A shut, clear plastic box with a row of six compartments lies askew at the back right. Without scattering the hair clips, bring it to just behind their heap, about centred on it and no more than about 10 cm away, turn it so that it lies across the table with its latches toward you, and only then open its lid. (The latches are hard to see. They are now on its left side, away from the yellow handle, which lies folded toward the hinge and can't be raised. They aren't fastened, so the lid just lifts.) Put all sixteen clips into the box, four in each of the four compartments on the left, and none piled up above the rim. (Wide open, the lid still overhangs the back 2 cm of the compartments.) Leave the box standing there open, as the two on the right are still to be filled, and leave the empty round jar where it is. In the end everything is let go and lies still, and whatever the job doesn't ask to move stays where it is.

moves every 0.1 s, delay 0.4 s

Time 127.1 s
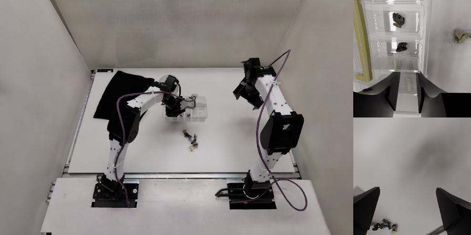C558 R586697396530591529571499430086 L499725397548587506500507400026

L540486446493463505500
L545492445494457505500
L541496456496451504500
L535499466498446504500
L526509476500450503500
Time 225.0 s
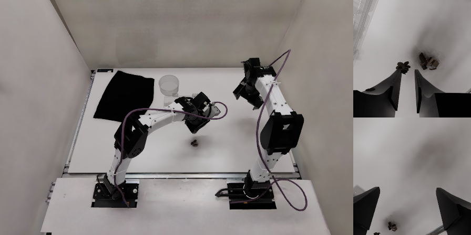C558 R586697396530591529571499430086 L521716371535592520547502412022

L466499519501523497500
L466502518501522496500
L465502518501521496500
L467502523500520496500
L471502527500519496500
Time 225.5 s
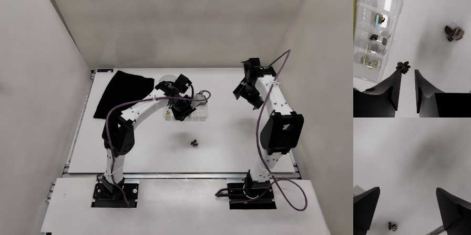C558 R586697396530591529571499430086 L505706382541590516529503404022

L477502530500518496500
L486512528500516496500
L491525521497513497500
L497533510496510498500
L502533506496508497500
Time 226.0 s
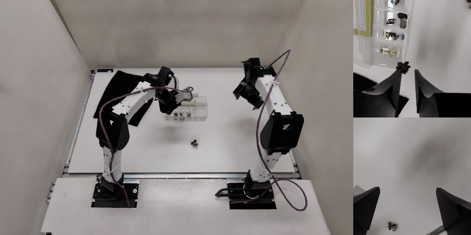C558 R586697396530591529571499430086 L492705390544589511514505401022

L504533504497506497500
L505536504497504497500
L504532505497503497500
L505530505498503496500
L506529505498503496500
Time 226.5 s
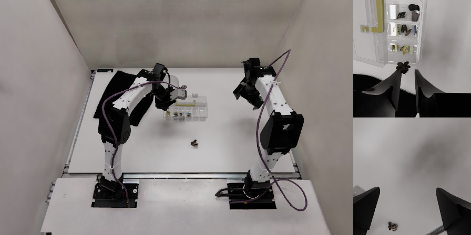C558 R586697396530591529571499430086 L487709397546588507503507400022

L506529503498503497500
L506526504498503497500
L507524504498502497500
L506525503498502497500
L505527502497502497500
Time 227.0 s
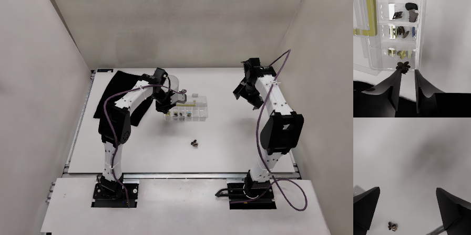C558 R586697396530591529571499430086 L487715397546588506502506400022

L504526501497502497500
L505521502497502497500
L505518502497502497500
L505516502497502497500
L505516502496502497500
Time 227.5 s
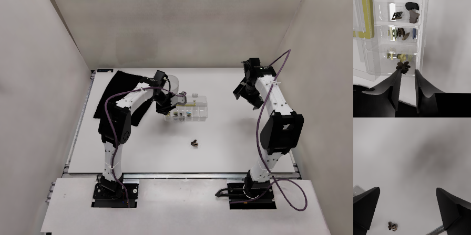C558 R586697396530591529571499430086 L487719397547588507502507400022

L504516501496502498500
L504516501496502498500
L504516501496502498500
L504516501496502498500
L504516501496502498500
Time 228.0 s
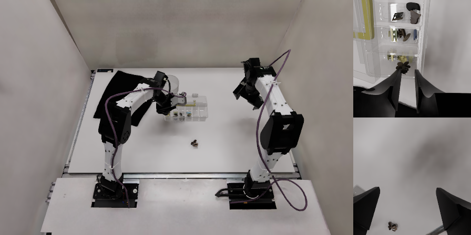C558 R586697396530591529571499430086 L487720398547588508502508400022

L504516501496502498500
L504514501497502498500
L504506502499502498500
L502499503
L501497503
L501497503
L502497502
L502496502
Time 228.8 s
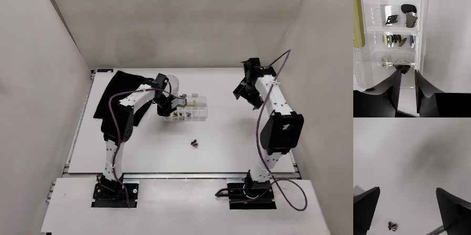C558 R586697396530591529571499430086 L488725397548588503500503400022

L502497502
L501497502
L501497503
L501497503
L501497503
L501497502
L501497502
L502497502
L502497502501500499514
L501497502501500499506
L501497502
L501497501
L501497501
L501497501
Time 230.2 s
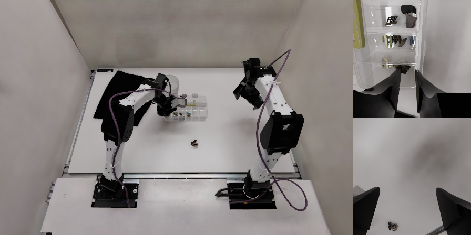C558 R586697396530591529571499430086 L488725397548588503500504400023

L500497501
L501497501
L500497501
L501479501
L502460501
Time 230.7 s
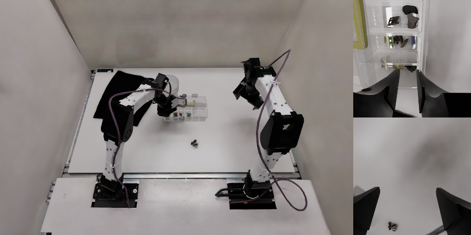C558 R586697396530591529571499430086 L488725397548588503500504400028

L507447496500496500507
L509445488498492500507
L518466468494478502506
L530479453492466503500
L539485446493456504500
L543488451496449504500
L541490461498444503500
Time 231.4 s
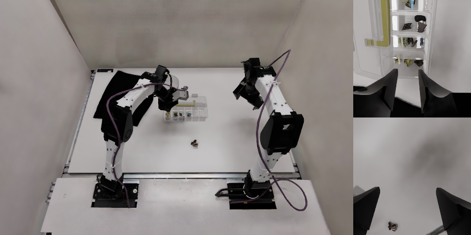C558 R586697396530591529571499430086 L491713400550586507503507400034

L536494466499440503500
L531497470500438503500
L528498472500438503500
L523509478501442503500
L520520483501446503500
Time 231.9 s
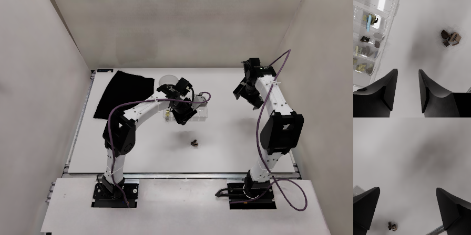C558 R586697396530591529571499430086 L507711379541590514537498407034

L509529490501455504500
L501530495501463505500
L497518502503474503500
L494510506504482502500
L493505506505489502500
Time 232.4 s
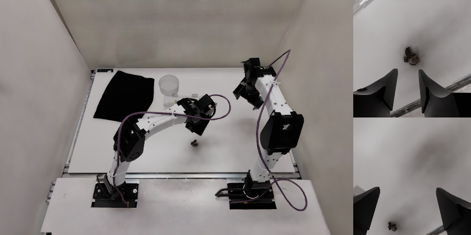C558 R586697396530591529571499430086 L523714364522593530585497447034

L493505506505492503500
L493505505505494503500
L493504505504495503500
L493504504504496503500
L493504504504496503500
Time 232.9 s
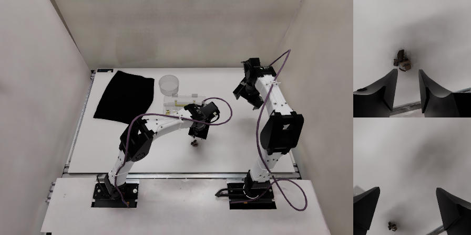C558 R586697396530591529571499430086 L525721362514594532595497468034

L493504504504496503500
L493504504504496503500
L494503505504496503500
L494503505504496503500
L494502504504497503500
L495502504504497503500
L495502503503497503500
L495502503503497503500
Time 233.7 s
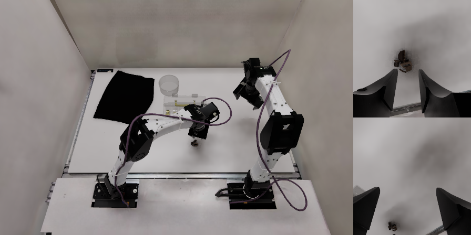C558 R586697396530591529571499430086 L524721362513594533595498470034

L495502503503498502500
L495502503503498503500
L495502502503498503500
L496502503503498502500
L496502503503498502500
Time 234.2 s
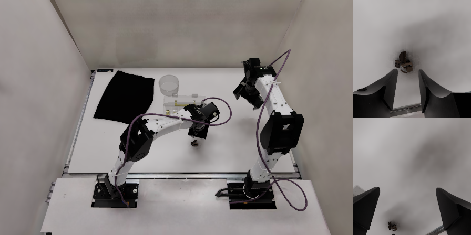C558 R586697396530591529571499430086 L524721363512593534595498470034

L496502502503498502500
L496502502503498503500
L495502502503498503500
L496501502503498502500
L496501502503498502500
L496501502503498502500
L496501502503498502500
L496501502503498502500
L496501502503498502500
L498499502
L499498502
L500498502
L500498501
L500498501
L501508499500500500505
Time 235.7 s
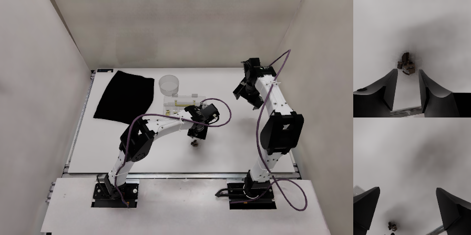C558 R586697396530591529571499430086 L523722363510593536596501472034

L502519497500500500505
L502527497
L502531498
L504526501
L504521503
L504516503
